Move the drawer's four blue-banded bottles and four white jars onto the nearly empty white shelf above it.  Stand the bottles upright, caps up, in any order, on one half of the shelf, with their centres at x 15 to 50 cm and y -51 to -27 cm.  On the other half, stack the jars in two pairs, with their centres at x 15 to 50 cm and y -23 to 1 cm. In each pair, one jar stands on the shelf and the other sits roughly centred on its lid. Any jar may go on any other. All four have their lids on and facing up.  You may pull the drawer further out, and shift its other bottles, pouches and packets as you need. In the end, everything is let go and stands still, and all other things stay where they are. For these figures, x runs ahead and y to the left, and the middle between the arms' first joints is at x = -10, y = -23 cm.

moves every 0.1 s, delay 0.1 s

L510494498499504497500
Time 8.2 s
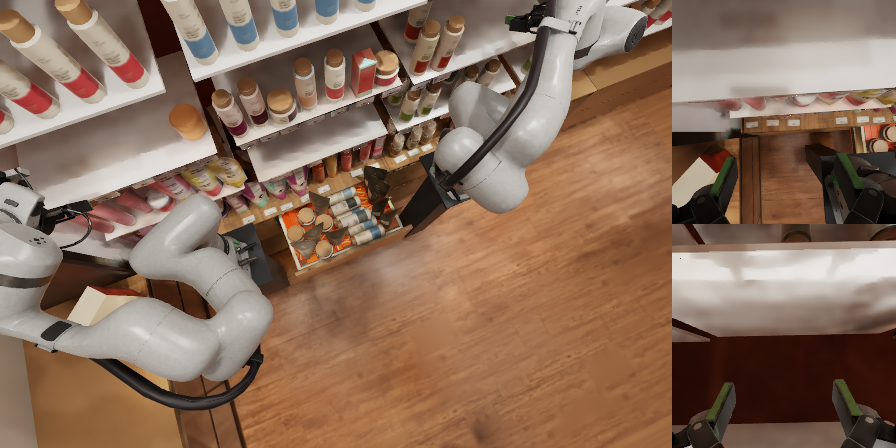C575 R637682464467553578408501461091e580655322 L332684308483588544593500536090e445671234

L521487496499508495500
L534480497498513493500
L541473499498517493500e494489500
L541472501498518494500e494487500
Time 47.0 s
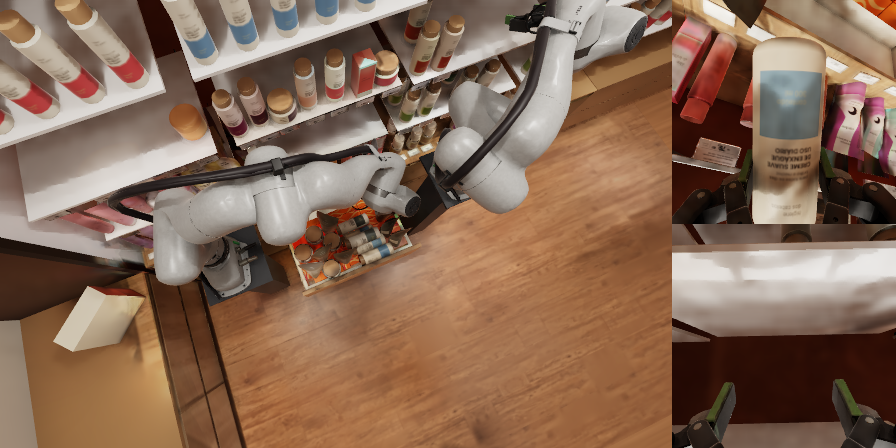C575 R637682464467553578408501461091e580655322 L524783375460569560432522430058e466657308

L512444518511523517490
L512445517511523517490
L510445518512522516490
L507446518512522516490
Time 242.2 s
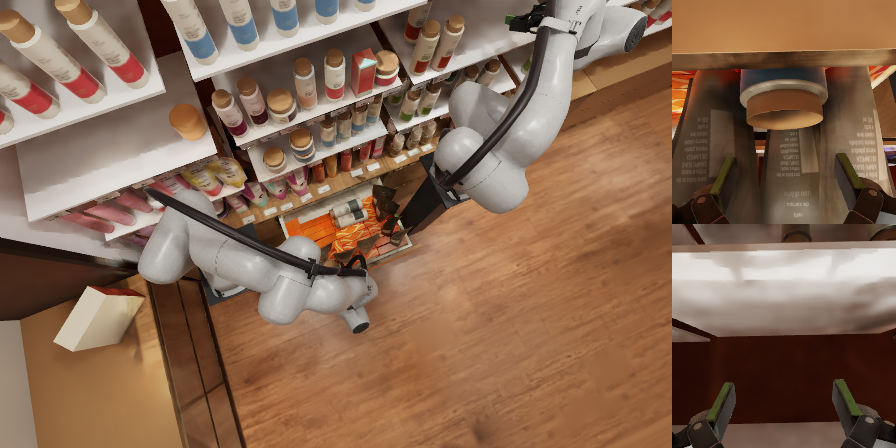C575 R637682464467553578408501461091e580655322 L494842291468563570409500459090e471690266

L499496499
L498496500
L497496500
L497496500
L497496500
L497496500
L497497500
L496497499
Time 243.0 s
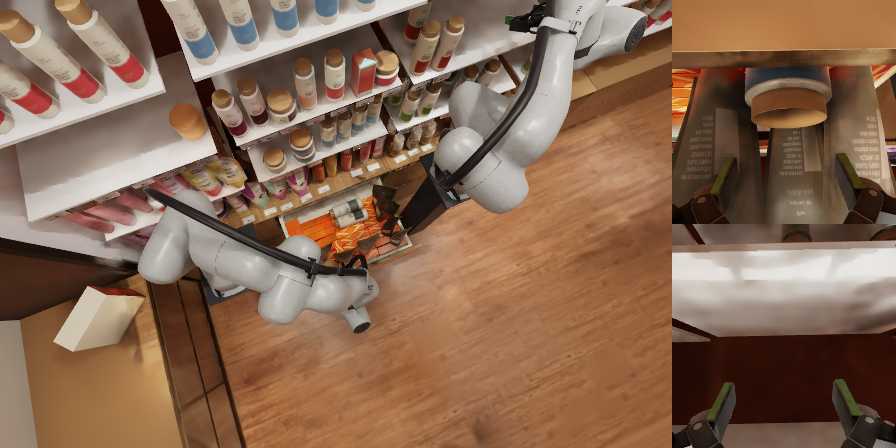C575 R637682464467553578408501461091e580655322 L495841291468564570409501458090e471690266

L497499499
L497500498
L499500499
hold
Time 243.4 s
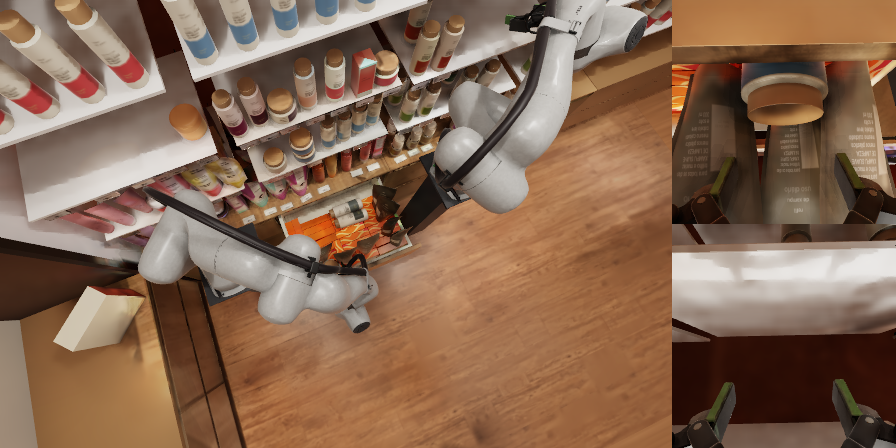C575 R637682464467553578408501461091e580655322 L494841291468564570409500458090e471689266

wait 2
L500510499
L499518499
L499519499
L499524501
L500527502
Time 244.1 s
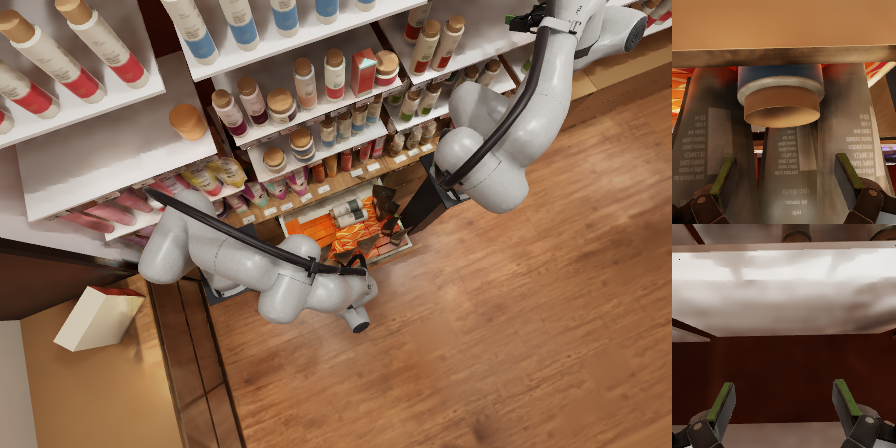C575 R637682464467553578408501461091e580655322 L493841291467564569409499458090e471689266

L502528502
L504527502
L505525502
L505524502
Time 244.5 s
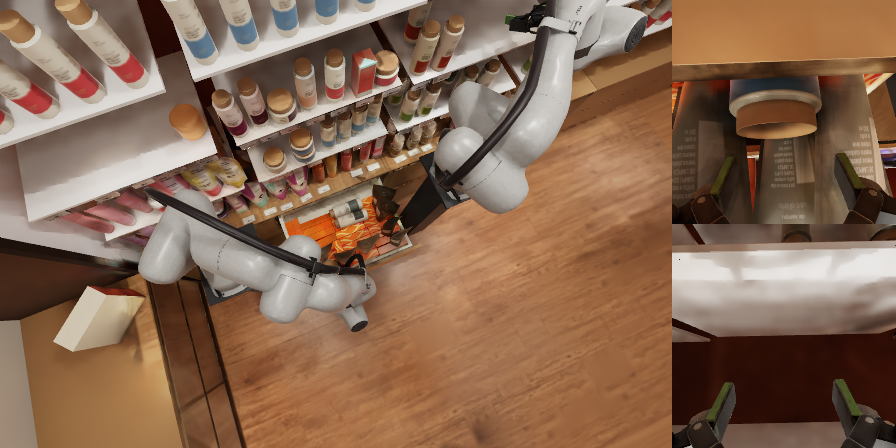C575 R637682464467553578408501461091e580655322 L491845291467564569409498458090e471692267

L505524503
L505524503
L505522503
L505520503
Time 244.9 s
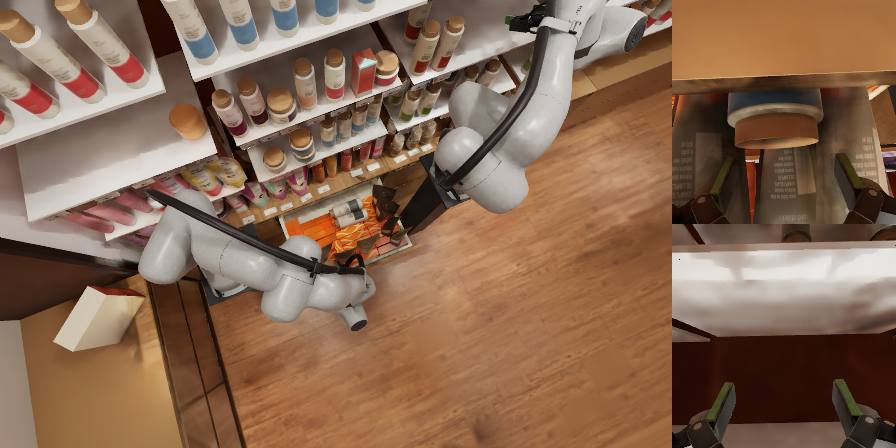C575 R637682464467553578408501461091e580655322 L491848292467564569409498458090e471695267

L506517502
L506515501
L506514501
L506513501
